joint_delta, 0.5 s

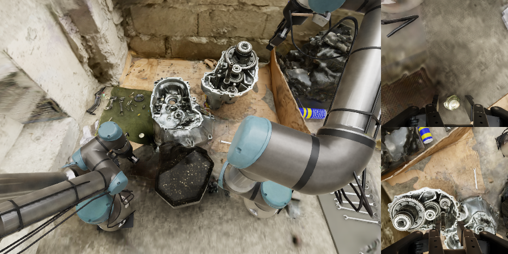R joints 61 -97 75 -69 -75 -88, 462 -347 471, 13 22 -97, -86 50 0, 31. L joints 41 -115 158 -133 -90 -9, 237 264 12, 0 0 -100, 64 77 0, 46. Camera -135 -19 986, 48 -2 -88, -7 -100 -2

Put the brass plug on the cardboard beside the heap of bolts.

R500500500500500500499 L500502501498500500459
